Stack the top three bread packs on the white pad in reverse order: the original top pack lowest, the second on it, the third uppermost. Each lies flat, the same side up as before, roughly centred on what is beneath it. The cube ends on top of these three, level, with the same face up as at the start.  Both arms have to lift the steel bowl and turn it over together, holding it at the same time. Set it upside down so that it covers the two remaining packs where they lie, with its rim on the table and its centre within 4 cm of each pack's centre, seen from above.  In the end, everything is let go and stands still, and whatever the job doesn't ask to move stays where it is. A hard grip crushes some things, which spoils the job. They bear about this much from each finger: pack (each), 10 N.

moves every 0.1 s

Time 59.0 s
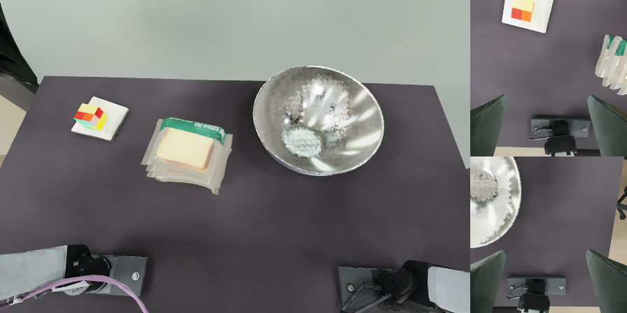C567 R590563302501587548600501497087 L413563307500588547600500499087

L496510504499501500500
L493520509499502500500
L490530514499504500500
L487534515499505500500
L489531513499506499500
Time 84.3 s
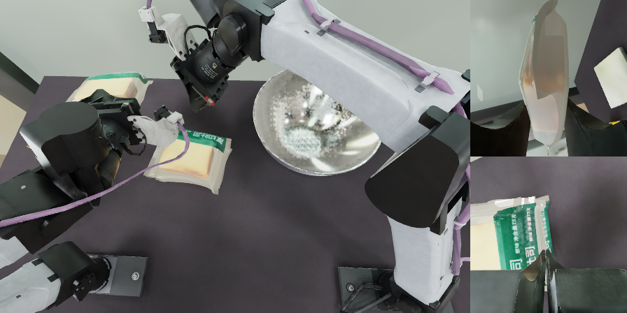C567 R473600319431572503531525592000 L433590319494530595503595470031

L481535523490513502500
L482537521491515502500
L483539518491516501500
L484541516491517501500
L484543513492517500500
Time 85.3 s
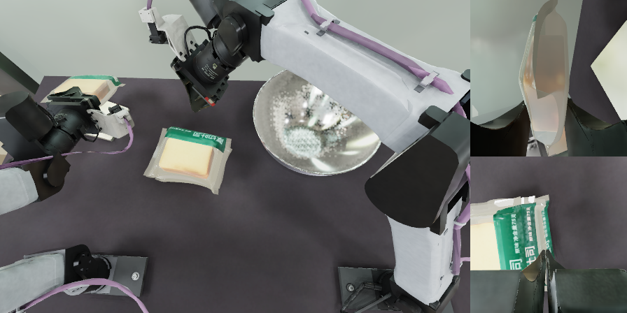C567 R473601319431573503531525592000 L405608335505535594499594465031

L495548498495516500500
L499543498497515500500
L502541496496514499500
L507533492495512499500
L509528492496511499500
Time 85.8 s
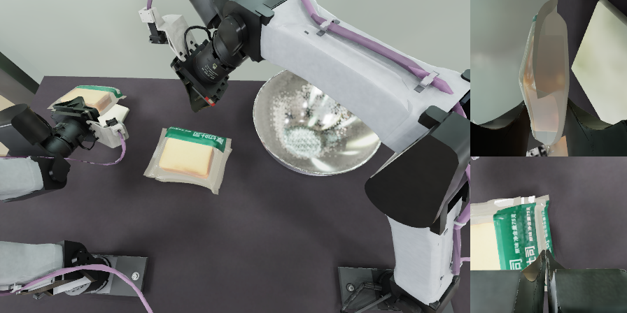C567 R473601319431573503531525592000 L400619337513536592494593464031

L509523494498509499500
L507526493498508498500
L507524492497507498500
L508522491497506498500
L509520491497505498500
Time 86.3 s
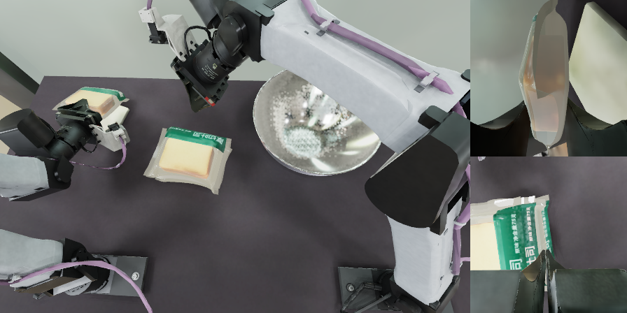C567 R473601319431573503531525592000 L400623338516535592493594466031

L509522490497505498500
L509524489496505498500
L509523488496505498500
L509520488496505498500
L509517488496505498500
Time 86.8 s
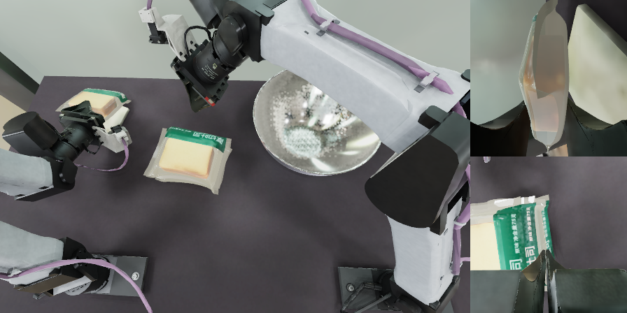C567 R473601319431573503531525592000 L400626338517534592492594466031

L509515488496504498500
L509515488496504498500
L508515488496504498500
L507512491497504498500
L505506495498503499500
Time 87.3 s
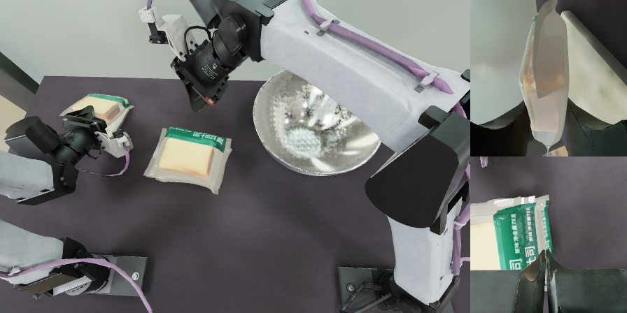C567 R473601319431573503531525592000 L401628336519536591492593464031

L504504496
L503504497
L501503498
L500503498
L500503498
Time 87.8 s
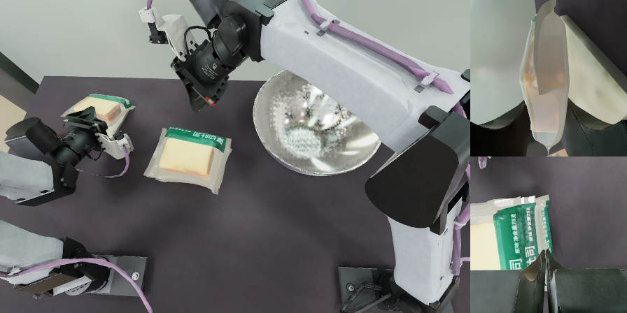C567 R473601319431573503531525592000 L402628336521536591492593464031

L500502499
L500502499
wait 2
R500502501
R500505502500499500500 L500500500
R500509502 L500499500500499499514
R500512503499498500500 L500498501500499500505
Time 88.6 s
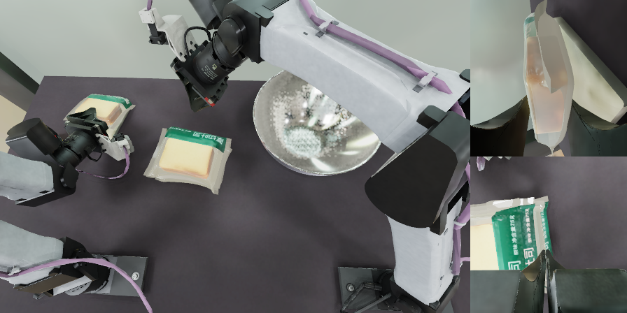C567 R473601319431572503531525592000 L402630335522539590493592462038

R500515503499497500500 L499494502501499500506
R500517504499497500500 L498490503
R501520505499497500500 L497488500504499502506
R502523505498497499500 L496489497504499502500
R502522504498497499500 L495491492504499502500
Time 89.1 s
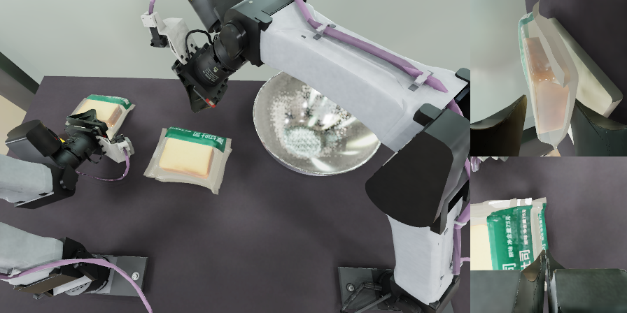C567 R473603320430571503528524593000 L402631333521540589494592461044

R501522503497497499500 L493493489504500501500
R501522502497498498500 L494494486503500501500
R501521502497498498500 L495495485503501502500
R502521502497499498500 L495495483503501502500
R501521502496499498500 L495496481503501502500
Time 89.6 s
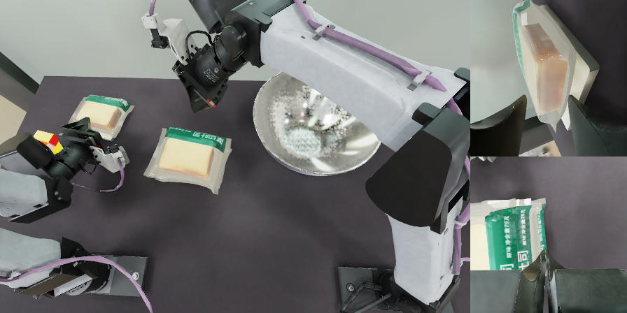C567 R473603320429571503527523593000 L400631326521538590495592462044

R502520502496499498500 L495491480502501502505
R501519502497499498500 L495487479502501502505
R501517502497499498500 L497474484504501503505
R500513501498499498500 L498460493507503504500
R500507501 L506452496506503505500
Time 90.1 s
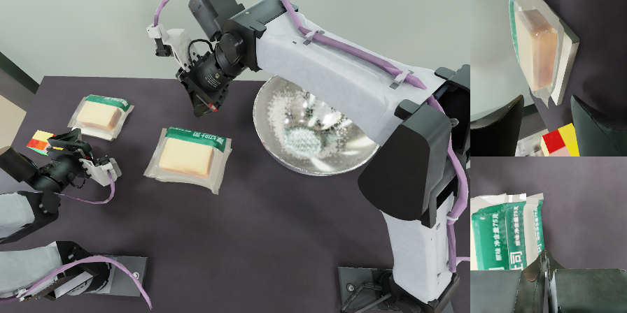C567 R473609320431572500527526593000 L399628316521543588499590456050

L511449497506502506500
R499495501 L517448498506502507500
R499495501 L521453497505501507500
R499495501 L515459500505499506500
R499495502 L515460500506498506500
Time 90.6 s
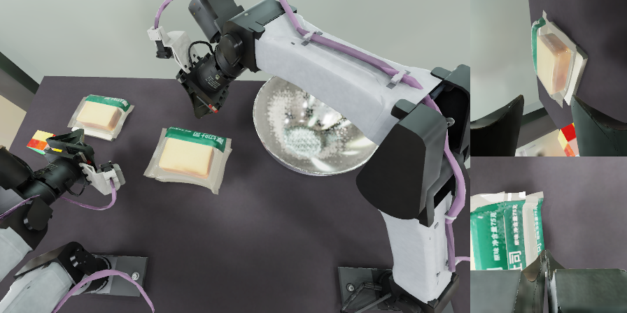C567 R473609320431573499526526593000 L410618309524546585495589454050

R499496501 L518463496504497505500
R499497501 L521463495504497505500
L520461494506496505500
L521461493506495505500
L516465493506494504500
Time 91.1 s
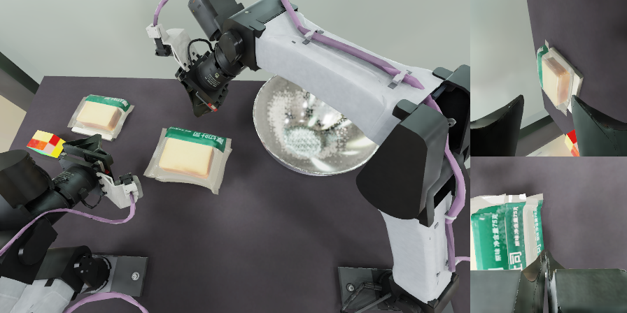C567 R473608321431572500526526593000 L425613302527550582488586451050

L515465492507492503500
L516466489507491502500
L518468487507490500500
L515468488507487499500
L513470488508485497500
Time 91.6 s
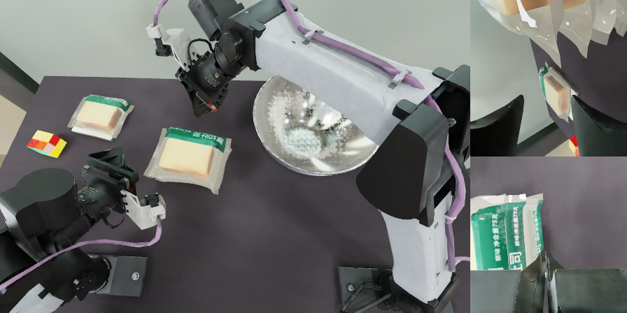C567 R473608321431572500526526593000 L440610293530554579480584450050

L513472488508483495500
L514476486509483494500
L517477486511483493500
L510475493512483491500
L513474493514484489500
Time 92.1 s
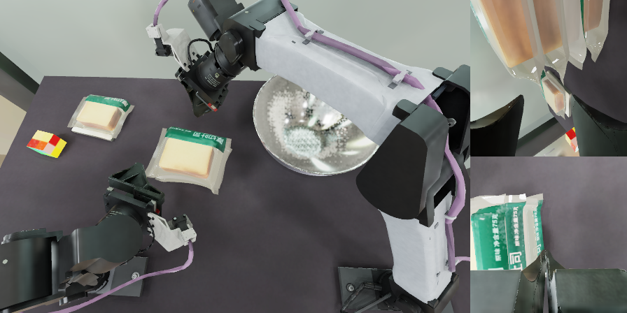C567 R473608321431572500526526593000 L449611285523553581479584451050

L521475490515487488500
L523478490514490488500
L526480489515490486500
L528481489515492485500
L531482488514493485500
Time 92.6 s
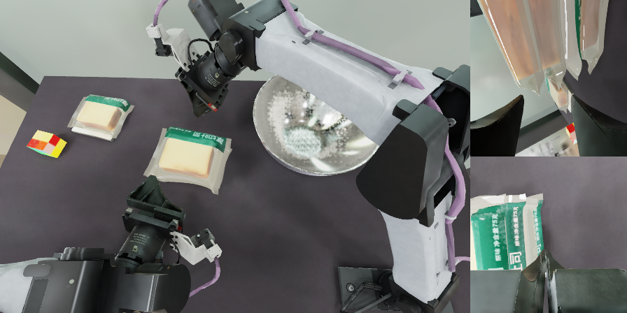C567 R473608321431572500526526593000 L458612279519544588479589460050

L522482493512494485500
L523482495511495484500
L523483496510496486500
L525485495509497488500
L524485495509497487500
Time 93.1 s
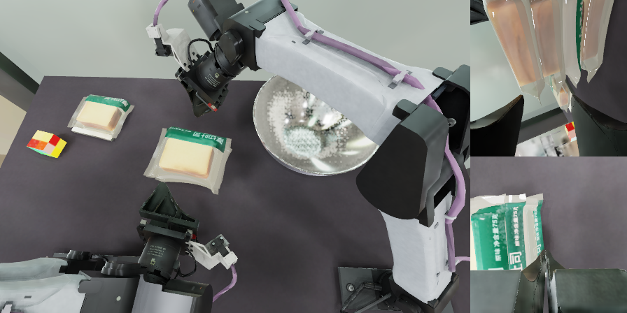C567 R473608321431572500526526593000 L463612276517535592484593467050

L522486496508498488500
L520486496507498489500
L519486496507499490500
L520487496507499490500
L519487496507499491500
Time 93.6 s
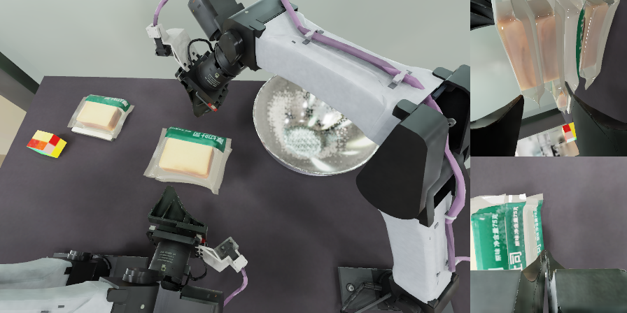C567 R473608321431572500526526593000 L467613275517531594488595471050

L517487497506500492500
L515486498505500491500
L512486499505500492500
L512486499505500492500
L513486498504500493500
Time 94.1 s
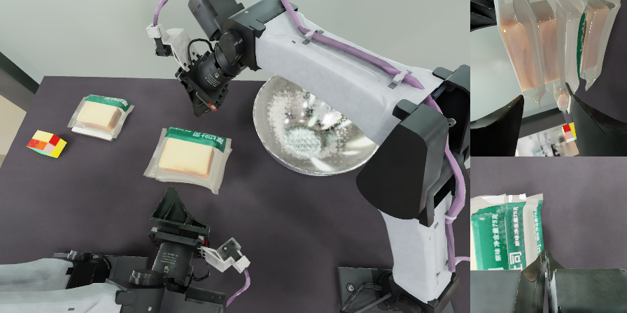C567 R473608321431572500526526593000 L468612274516529594489595472050

L513487498504500493500
L510489499504500494500
L504494500503500497500
L503497500
L502499500
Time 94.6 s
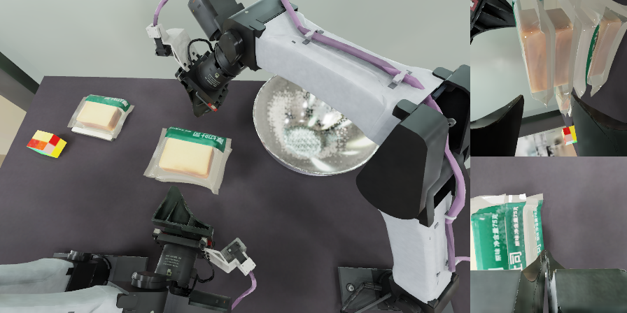C567 R473608321431572500526526593000 L470609274518525595494597476050

L502500499
hold
hold
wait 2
R500501496 L499500501
R499502492 L499500502
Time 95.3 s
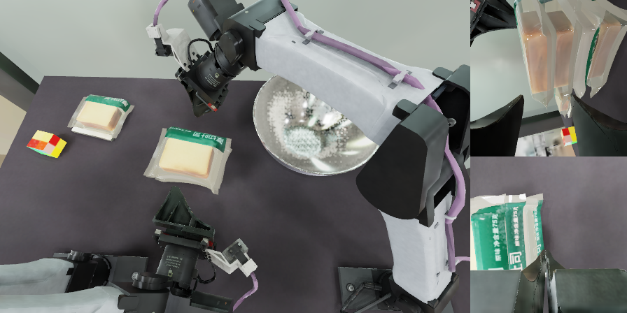C567 R473608321431572500526525593000 L471609274518524595495597476050

R498505484500501500500 L499500503499501501500
R498507476 L498500504
R498501472 L495500506500502503500
R496493471500501500500 L492503509500501505500
R497490476 L491504512500501507500
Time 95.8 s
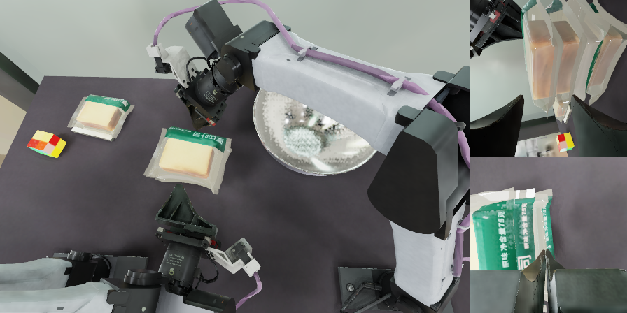C567 R472613315431573499527527593000 L473608275521523595501597476050

R499490481 L492504513500501508500
R500492484 L492505514500501509500
R500493484 L493505514499501510500
R499493485 L494505515499502510500
R499492486 L495505515499502509500
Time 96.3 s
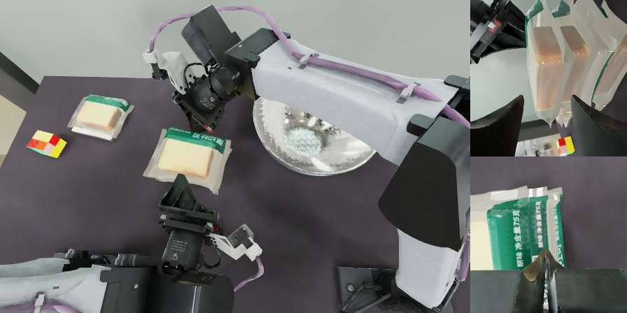C567 R471613311432573500528527592000 L473607280520522595502597477050

R500492488 L495504515499503510500
R500492489 L495503514499503510500
R501492490 L496501514498503509500
R500493488 L497500514499503507500
R500494485 L497499513499502505500
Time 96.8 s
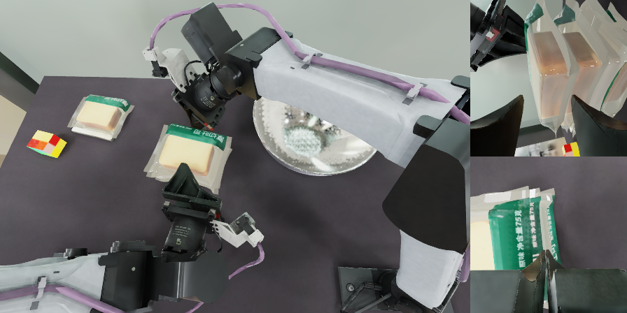C567 R472612313432574505531522592000 L474607285521524595498597476051

R498495481498498502500 L496498511499502506500
R496496480497497502500 L495498509500501505495
R495497480496496502500 L495498507500500503495
R497495491498498502500 L497500504500501502495
R502496500 L497501503499501501495
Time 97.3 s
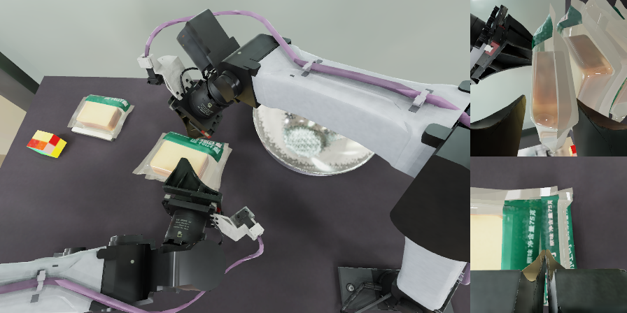C567 R470611307431572500527526592000 L474606288520524595495597477045

R503497503 L497501502499501501495
R503498504 L497502502499501501495
R503499505 L497502502499502501495
R503500504 L497502501499502501495
R502501503 L498503500499501501495
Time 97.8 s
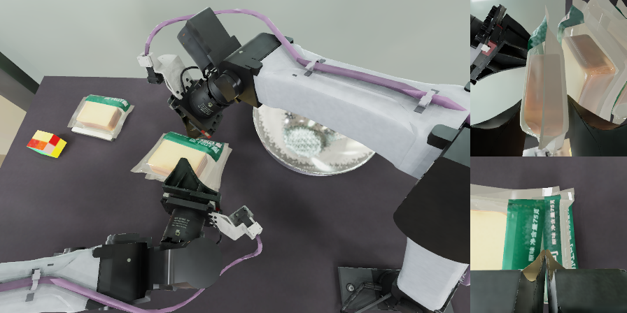C567 R470611307431572500527527592000 L474606288521524595495597476036

R501501502 L499502500499501501495
R501501502 L499502500500500501495
R501501502 L498501500500500501495
R501500504 L498498499500500501495
R502500506 L499495499500500500495
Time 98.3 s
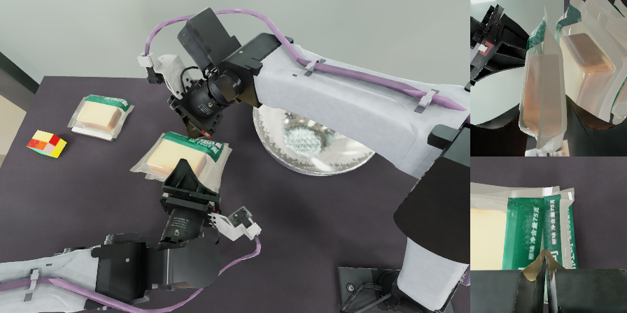C567 R470611307431572500527527592000 L473606288521525595493597476033

R503498513 L499488498500500500508
R504497520 L501483496
R501494525 L504480496501500497500
R497498521503499501500 L508480497501499493500
R496507516 L508480496501499493500
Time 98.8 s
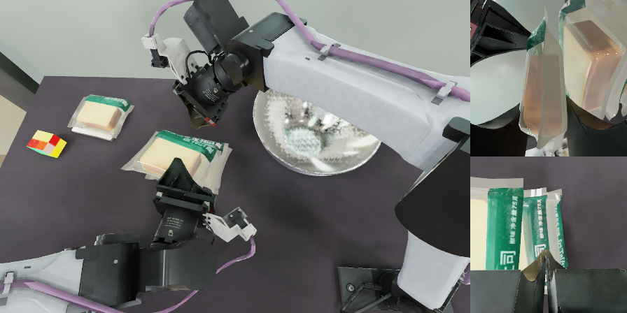C567 R473606312430572502529525592000 L471604287519527594488596475033

R497513514 L507480496501499494500
R497512516 L507479496502499493500
R498510517 L507478496502499493500
R497509517 L506478496502498494500
R497509516 L505478496502498494500
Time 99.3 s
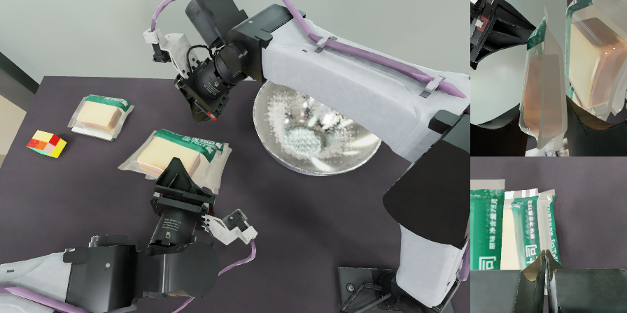C567 R473606315431572502529525592000 L471601286520528594487596474033

R497510513 L506480497502498493500
R496511510 L505483498502498492500
R496511508 L505485498502498493500
R496512507 L505486498502499494500
R496512507 L505486498502499495500
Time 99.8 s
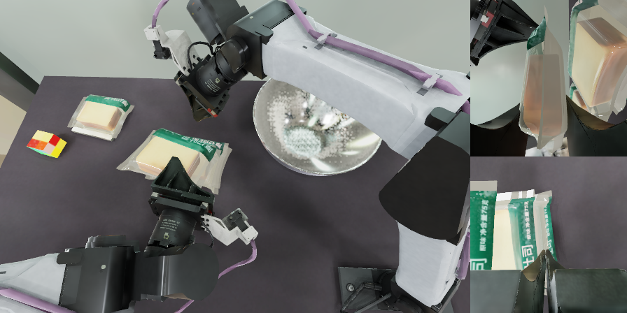C567 R473606316431572502529525592000 L471599286520528594489596474033

R496512507 L505486499503499495500
R497511506 L504489499502499496500
R499506504 L502494500501499497500
R499501502 L502496500
R499498501
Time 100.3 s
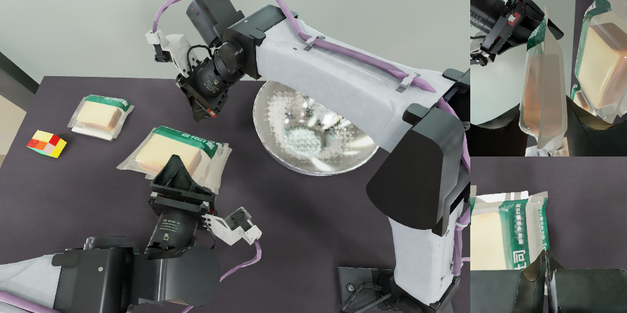C567 R473609318431573501528526593000 L472596286520525595493597476033

hold
hold
hold
hold
L498497502
L495495505
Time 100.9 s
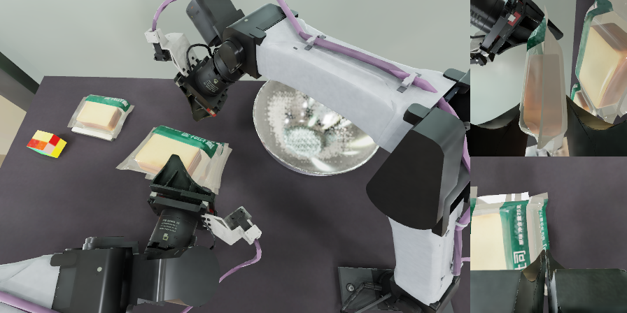C567 R472608318431572501528525593000 L472595286520525595495597476033

L488493512
L482494518498500503500
L474502524497501506500
L471512527496503508500
L477518522495505510500
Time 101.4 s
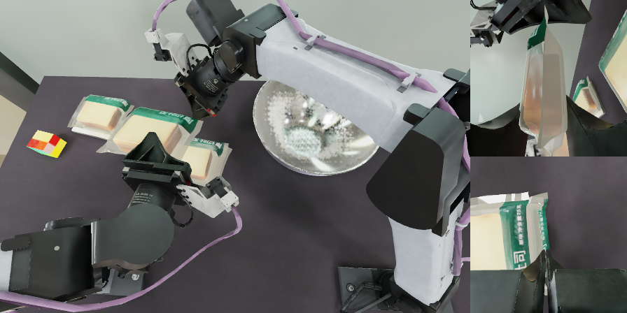C567 R472608318431572501528525593000 L462589295516523596504597476033

L479522521495506511500
L479525522495507510500
L476527524495506509500
L476528523494507509500
L477529523494508509500
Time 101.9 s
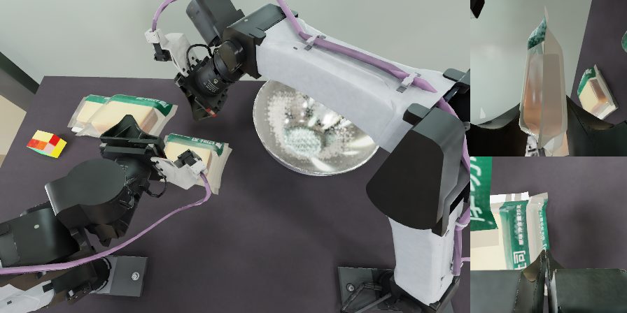C567 R472608318431572501528525593000 L449592306511525596502597474033

L478529523494509508500
L480529522494510507500
L480529521493511507500
L481531520493511506500
L481531520493512506500
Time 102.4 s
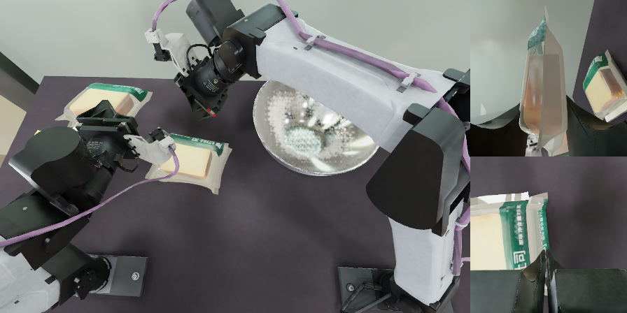C567 R472608318431572501528525593000 L433596317508527596500596473033

L481532519492512505500
L482533517492512504500
L482531516493513503500
L481530516493513502500
L482529516493513501500
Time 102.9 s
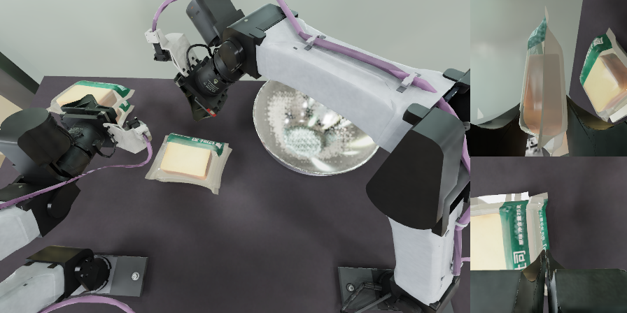C567 R472608318431572501528525593000 L418604325508534594497594466033

L484526518495513501500
L484521521498513500500
L486516520499512500500
L490519517499512500500
L495518515499512500500
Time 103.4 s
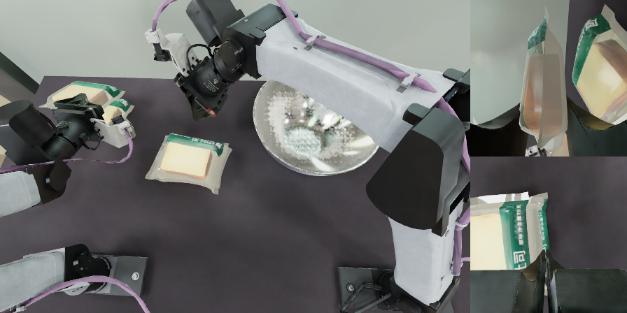C567 R472609318431572501528525593000 L407612333512537592496593464033

L497519512499511500500
L500518508499509500500
L503517505500508500500
L504516502499507499500
L504514500499506499500
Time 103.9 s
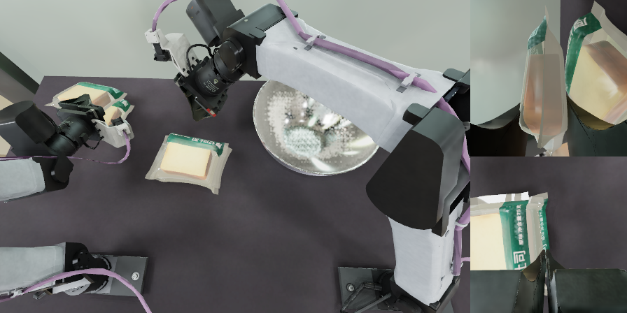C567 R472609318431572501528525593000 L405618337516537591494593463033

L504512499499506499500
L504512499499505499500
L505514498499505499500
L505515498499505499500
L505515496498505499500
